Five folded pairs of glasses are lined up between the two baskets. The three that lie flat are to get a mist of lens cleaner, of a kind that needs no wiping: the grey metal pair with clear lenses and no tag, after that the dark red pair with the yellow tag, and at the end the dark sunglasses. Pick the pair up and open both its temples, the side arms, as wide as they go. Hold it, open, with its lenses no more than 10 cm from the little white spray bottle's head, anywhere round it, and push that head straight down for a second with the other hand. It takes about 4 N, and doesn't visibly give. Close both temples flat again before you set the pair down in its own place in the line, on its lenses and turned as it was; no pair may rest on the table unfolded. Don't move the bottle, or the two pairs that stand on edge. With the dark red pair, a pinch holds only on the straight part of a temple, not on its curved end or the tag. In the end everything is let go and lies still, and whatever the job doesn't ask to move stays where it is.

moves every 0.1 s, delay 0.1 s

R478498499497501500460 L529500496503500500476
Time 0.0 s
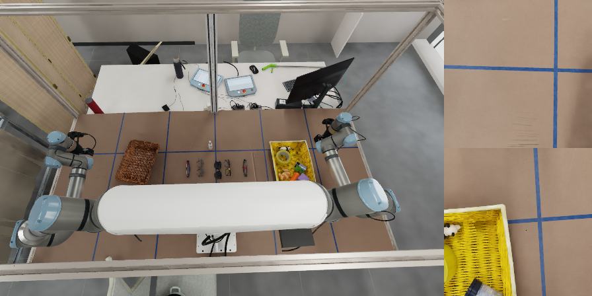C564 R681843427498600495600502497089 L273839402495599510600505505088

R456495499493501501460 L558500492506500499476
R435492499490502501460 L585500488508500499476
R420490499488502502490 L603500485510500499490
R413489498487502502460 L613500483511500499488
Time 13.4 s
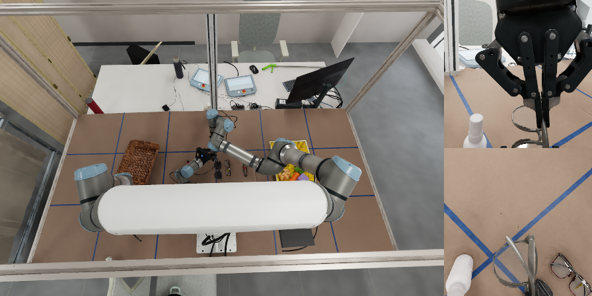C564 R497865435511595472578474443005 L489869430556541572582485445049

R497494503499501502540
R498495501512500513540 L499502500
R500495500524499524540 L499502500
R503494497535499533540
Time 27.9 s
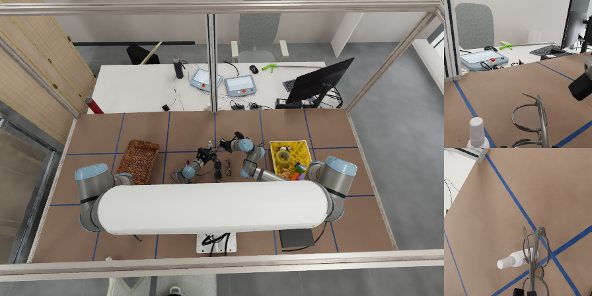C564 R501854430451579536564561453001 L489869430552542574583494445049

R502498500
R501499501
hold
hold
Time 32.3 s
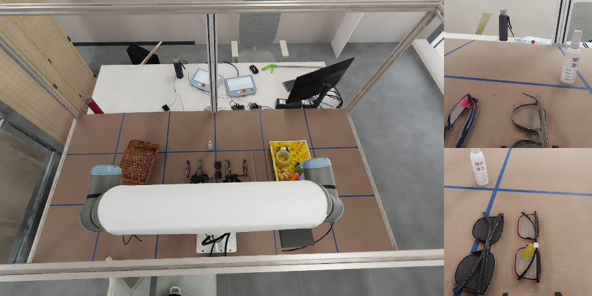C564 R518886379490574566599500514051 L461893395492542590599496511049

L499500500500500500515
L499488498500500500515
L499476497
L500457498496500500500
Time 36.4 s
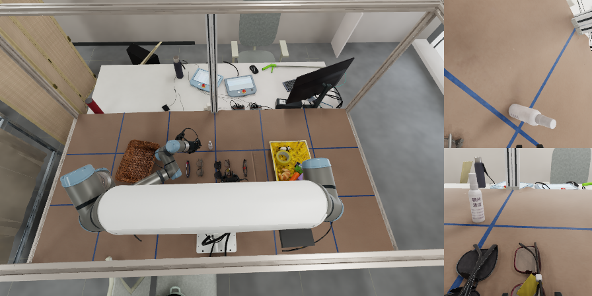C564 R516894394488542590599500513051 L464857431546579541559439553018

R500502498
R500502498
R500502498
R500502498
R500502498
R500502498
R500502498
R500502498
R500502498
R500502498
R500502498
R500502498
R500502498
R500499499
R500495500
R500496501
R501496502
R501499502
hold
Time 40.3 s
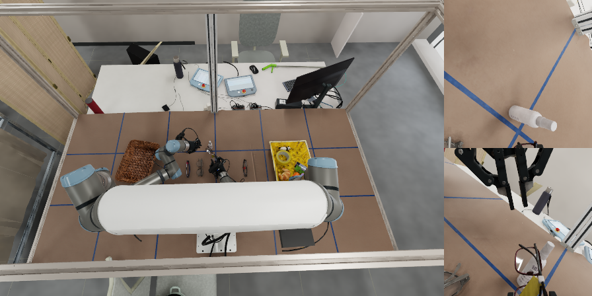C564 R484871418463535586568447551040 L463858432546579540559439553018

R457497544505488488490
R471497530503493493490
R483497517502496497490
R491498509
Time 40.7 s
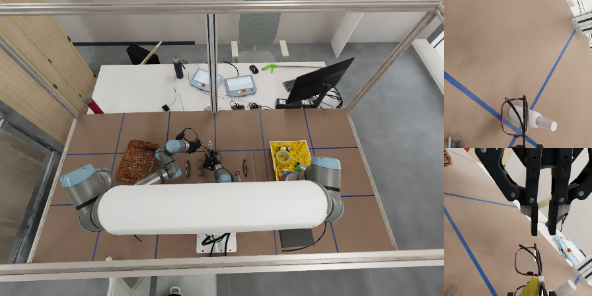C564 R475871427458536583557439555040 L463858432546579540559439553018

R495498504
R498499502
R499499501
hold
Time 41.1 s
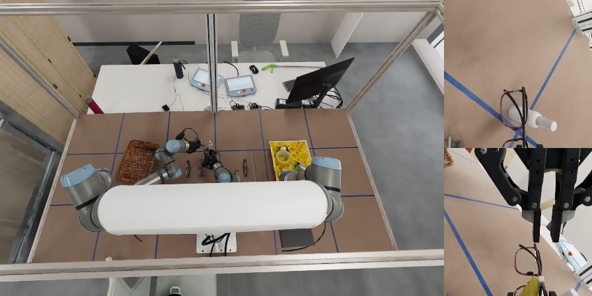C564 R473870428457535583556438555040 L463858432546579540559439553018

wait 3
L508517506500498499500
L517534513499496498500
L519538514499496498500
L520536513499497499500
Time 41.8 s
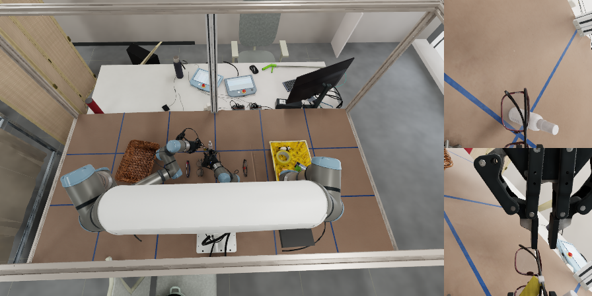C564 R473870428457535583557439555040 L465862434546579541558439554018

L515525509
L510516505
L506509503500500500482
L504505501500500500482
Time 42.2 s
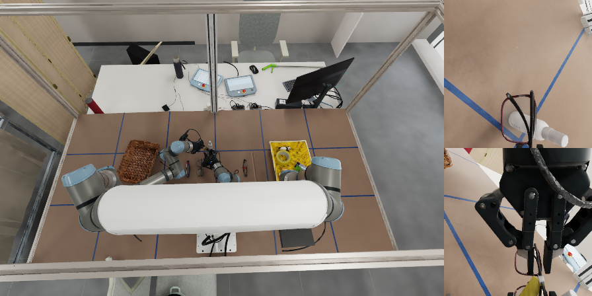C564 R473870428457535583557438555040 L468868436545579542556439555018

L500499498495506495482
L496493496490511491490
L492489494485516487493
L489485494482519484493
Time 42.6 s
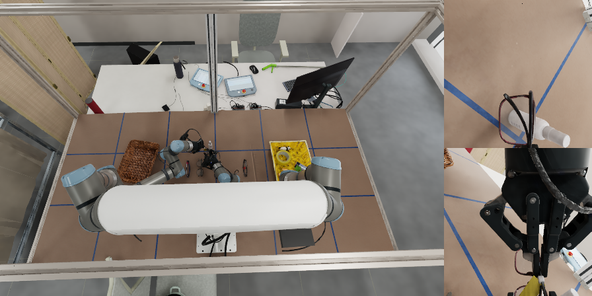C564 R473870428457535583556438555040 L469868436551578535556438555008

L487483494481520482493
L485482495481521482493
L487485496485516486493
L489488497490511491492
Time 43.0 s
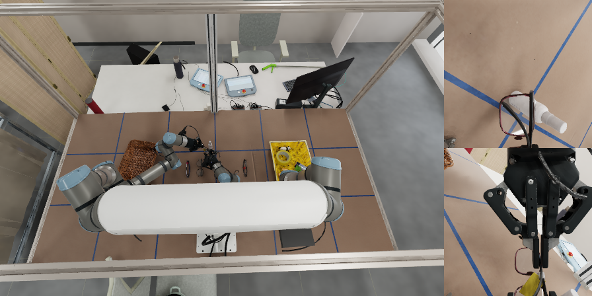C564 R473870428457535583557439555040 L467865435567573514556438555008

L491492499494507495540
L493494500497504497540
L496496500495500508540
L499497500492496518540
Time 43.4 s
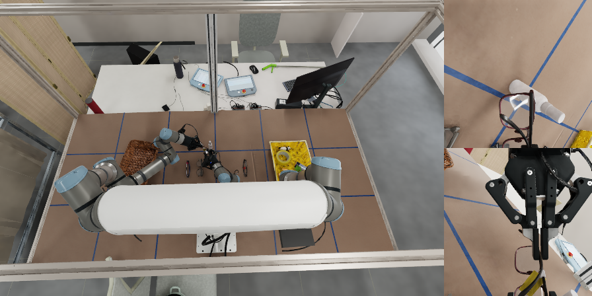C564 R473870428457535583557439555040 L465864434570571506557439555018

L501496499489495527540
L501494497487494533540
L499492496487494537540
L499488494487495538540
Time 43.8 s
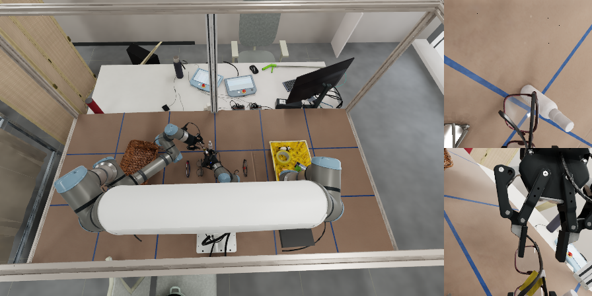C564 R473870428457535583557439555040 L466865435552585502566459563055

L494489491485497544533
L489492486484498550519
L486492483483501555505
L483490481481503559500
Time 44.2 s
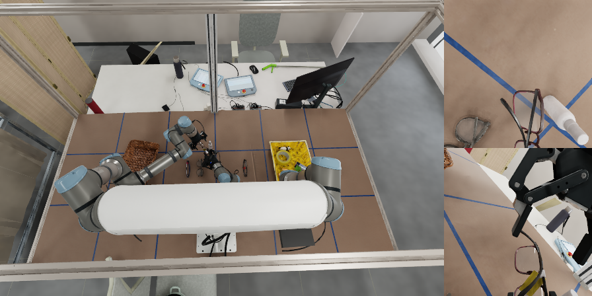C564 R473870428457535583557438555040 L466864434520598492572491569088

L478498476479504554500
L474505472477504546500
L476505473480503534500
L479504476485502523500
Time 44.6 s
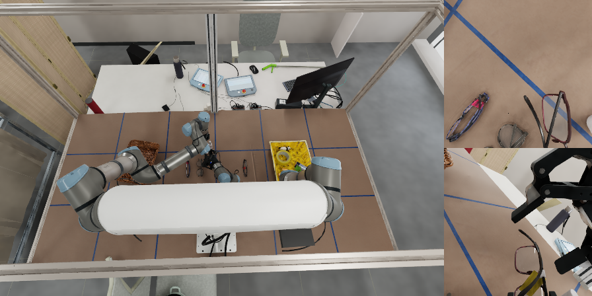C564 R473870428457535583557438555040 L461865429478594474569534564088

L478489477489501515500
L476475477492501510500
L472461475493500508500
L470450473494500506500
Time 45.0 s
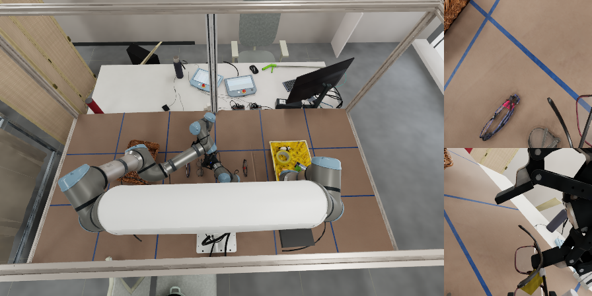C564 R473870428457535583557438555040 L457862423466588466564548559088

L491462463497500503500
L516475452500500500500
L525488455
L528497461
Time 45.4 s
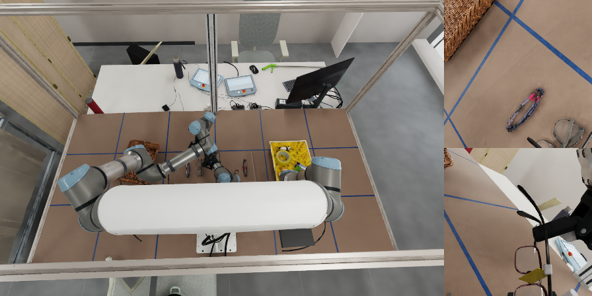C564 R473870428457535583557438555040 L456854415464586464563551558088

L519499474
L511500484
L489503514499500501500
L469506541497500503500
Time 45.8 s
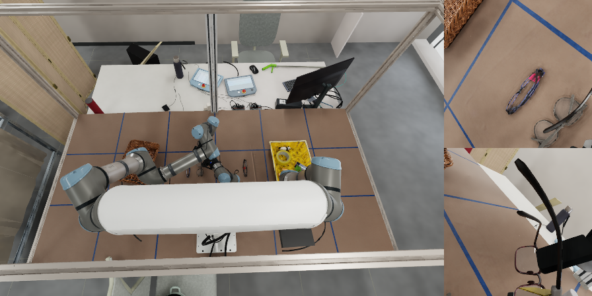C564 R473870428457535583557438555040 L461854409464586465564550559088

L447503559498500501500
L431496572501499499500
L438494560
L449495547
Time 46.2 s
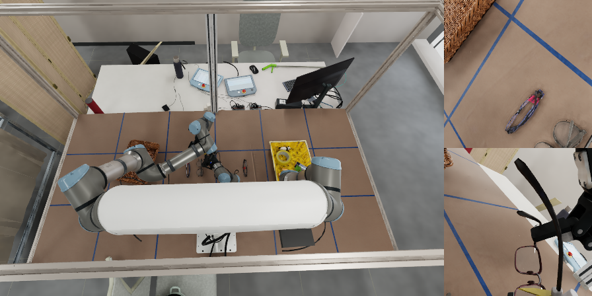C564 R473870428457535583557438555040 L449854423464586464563551558088

L465497529
L478498517
L502487505505500494500
L523475497510499488500
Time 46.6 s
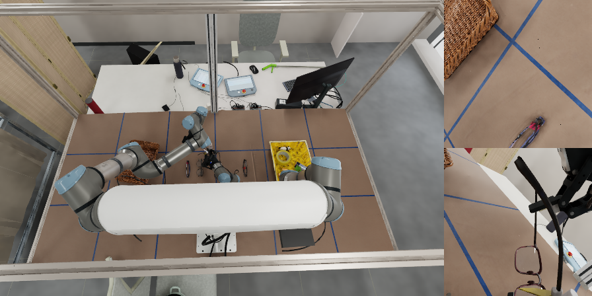C564 R473870428457535583557438555040 L442854429465587465564550559088

L547468484518499479500
L566464472524499472500
L576468458526499471500
L582473447525499471500
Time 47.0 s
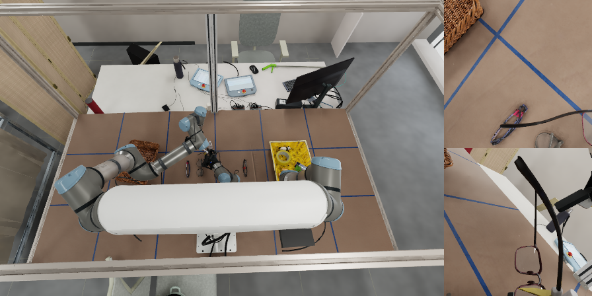C564 R473870428457535583557438555040 L455847426480596480570528566088

L562480456518499478500
L542486467512499485500
L522491480507500491500
L510495489503500496500
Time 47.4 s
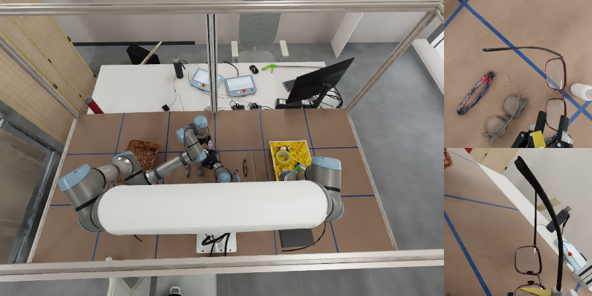C564 R473870428457535583557438555040 L470843417497600495572506569088

L503497494
L500498496
L498498498
L498499499
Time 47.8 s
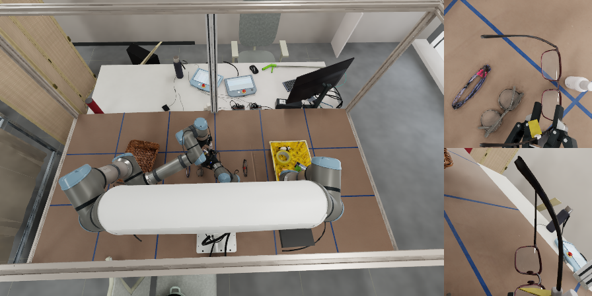C564 R473870428457535583557438555040 L471842416499600496573504569088

L498500500
L498500500
hold
hold
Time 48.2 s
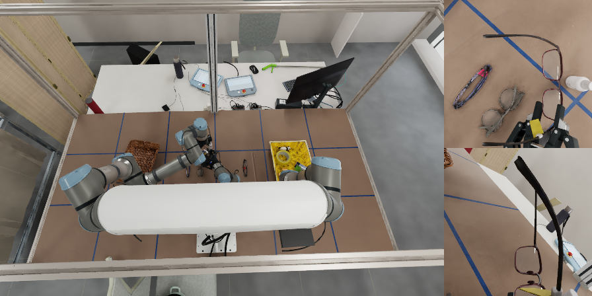C564 R473870428457535583557438555040 L471842415498600496573504569088

hold
hold
L508508524501501499460
L517517547503502499460
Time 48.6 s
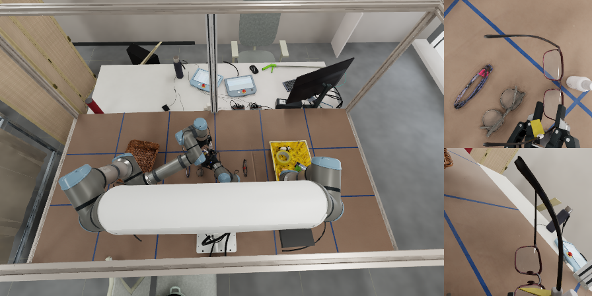C564 R473870428457535583557438555040 L470842416498600496573504569088

L525528567504503498460
L531535580504504498490
L530547580503503499460
L528557576502502499460
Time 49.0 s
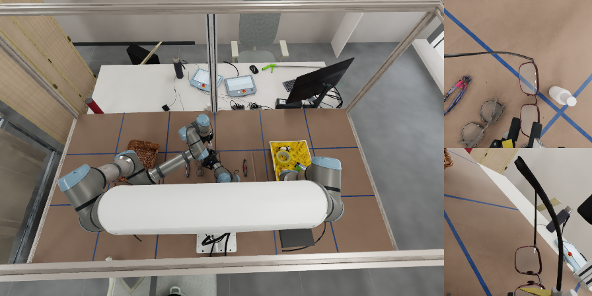C564 R473870428457535583557438555040 L476850432499600499574501567047

L521553556501501499460
L514547536501500500460
L508535520501500500462
L505527509501500500476
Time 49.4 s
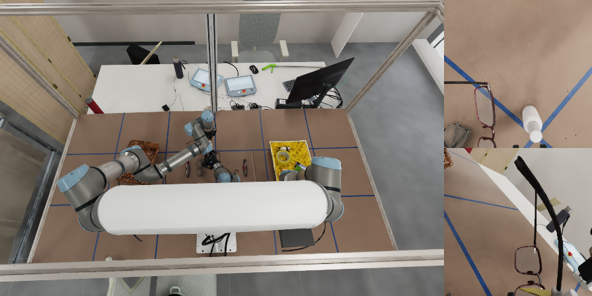C564 R473870428457535583557438555040 L480862445500600500575501566011

L504520503500500500489
L504515500500500500493
L503511499
L503509499
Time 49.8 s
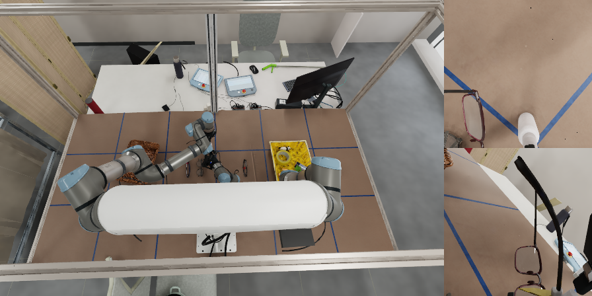C564 R473870428457535583557438555040 L480867446499600500575501567000

L502508498
L501508497
L500507496
L499509495
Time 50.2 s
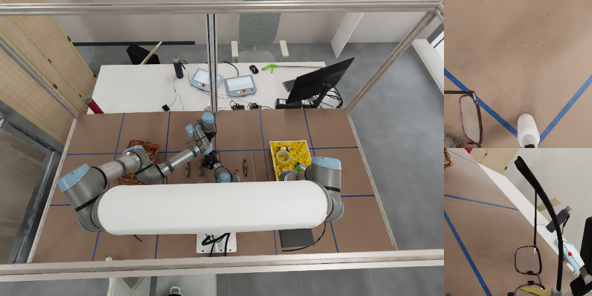C564 R473870428457535583557438555040 L480868447500600500575500567000

L498508495
L498508495
L498508495
L498508495
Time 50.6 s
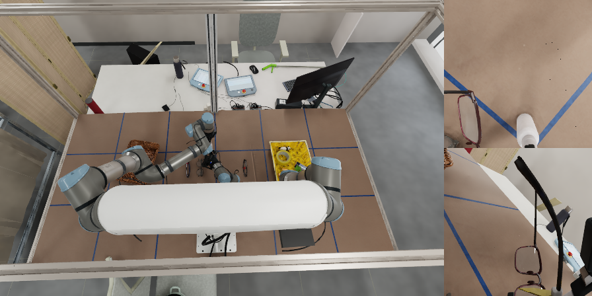C564 R473870428457535583557438555040 L480868447500600501575499566000

L498508495
L498508495
L498508495
L498508495
L498508495
L498508495
L498508495
L498508495
L498508495
L498508495
L498508495
L500500497
L502492498
L502482498
L503472499
L485465507493498507500
L466462515487495514500
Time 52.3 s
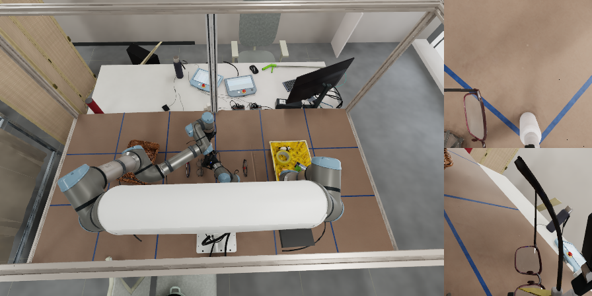C564 R473870428457535583557438555040 L479864446499600499574502567000

L444466515482495520500
L427470514478496524500
L418472510476497526500
L413474508475498527500
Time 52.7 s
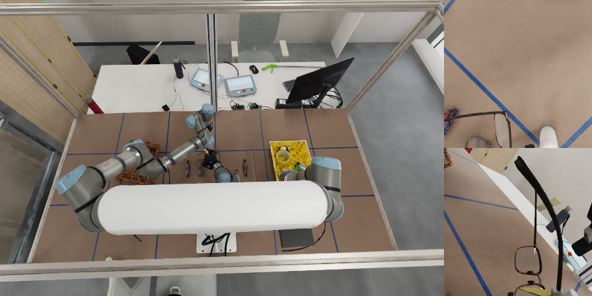C564 R473870428457535583557438555040 L465857450482597483570525567000

L419495494481499520500
L427515481487500514500
L452518473493500508500
L473516469496500504500
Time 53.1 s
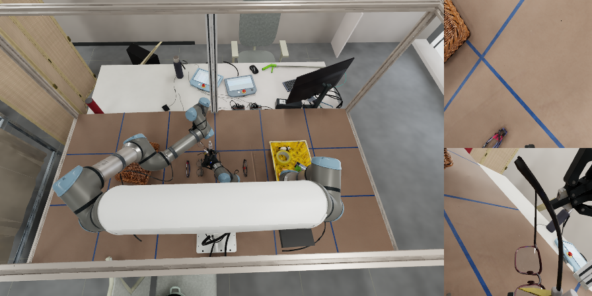C564 R473870428457535583557438555040 L446856448468589468564545562000

L499506462
L520497455
L540504451501500499500
L556514450503500497500
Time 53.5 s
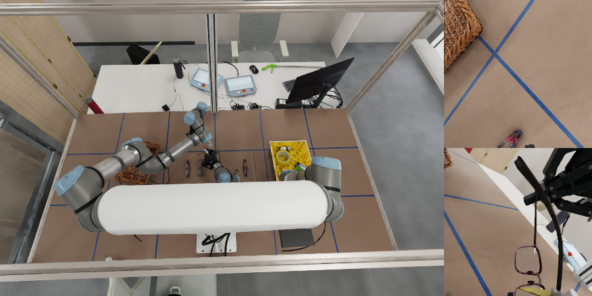C564 R473870428457535583557438555040 L447857439466588467563547562000

L562530462501500499500
L564542476500500500500
L552539489498500502500
L541532497497501503500
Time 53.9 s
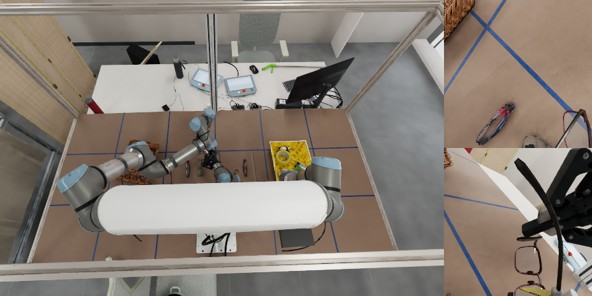C564 R473870428457535583557438555040 L461864431467589468563546562000

L526521499498501502500
L516512500
L516473496499499495500
L520436493500497490500
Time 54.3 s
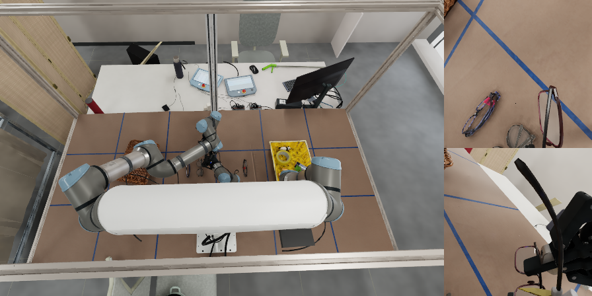C564 R473870428457535583557438555040 L466869431466588466563548561000

L526431475500496487500
L528437460501495486500
L531452444501496486500
L533464434501496486500
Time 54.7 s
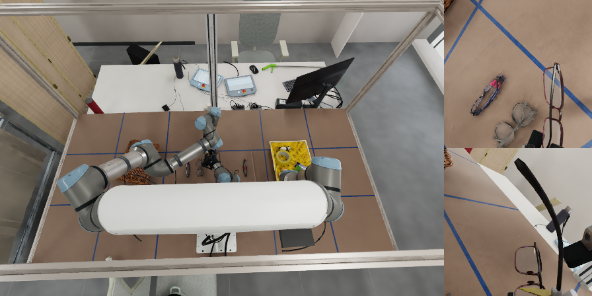C564 R473870428457535583557438555040 L473853426476591466565541564000

L515492434500497491500
L497517437498498496500
L485525460498500500500
L480525480499501502500
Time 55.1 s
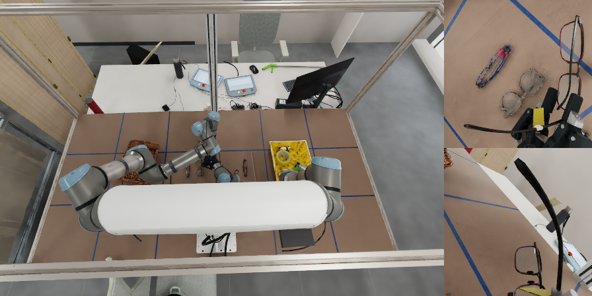C564 R473870428457535583557438555040 L476852411484592465566536565000

L474517506502502504500
L469510526505503505500
L467514545505504509500
L464520560505505513500
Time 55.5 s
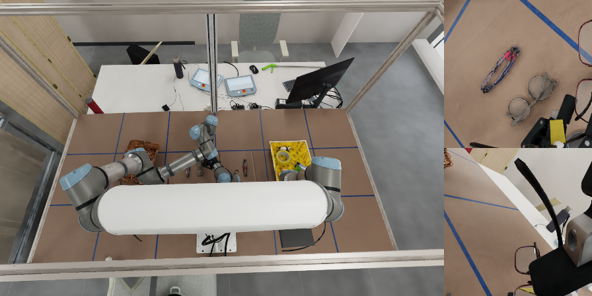C564 R473870428457535583557438555040 L470856412480592467566538565000

L475532563501504513500
L488541563498504512500
L497537549497502509500
L503530536498501506500
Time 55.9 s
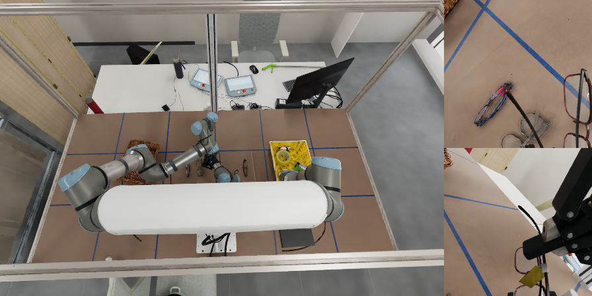C564 R473870428457535583557438555040 L464864427469589468564545563000

L504519521499501503500
L504511512
L499486501504500496500
L494463493508500491500
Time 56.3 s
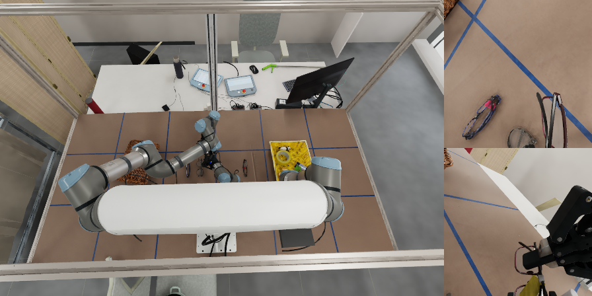C564 R473870428457535583557438555040 L464868432466588467563547562000

L498456494515500483500
L502456496521500477500
L508460500526500472500
L513463503529500469500
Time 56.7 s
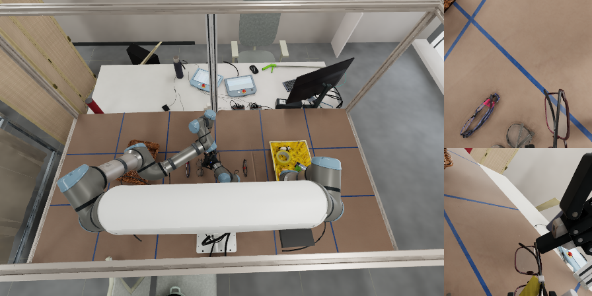C564 R473870428457535583557438555040 L464859432479596480569529567000

L511472502522500476500
L508480501515500483500
L505487500509500490500
L503493500504500495500
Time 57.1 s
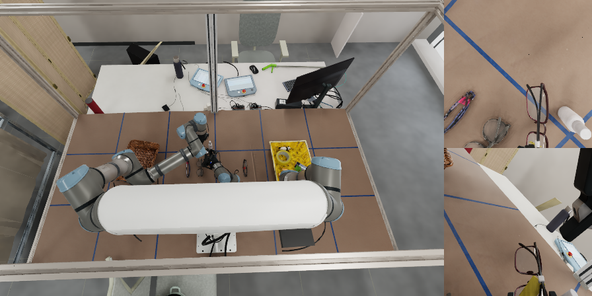C564 R473870428457535583557438555040 L467853432498600498572503570000

L502497500502500497500
hold
hold
hold
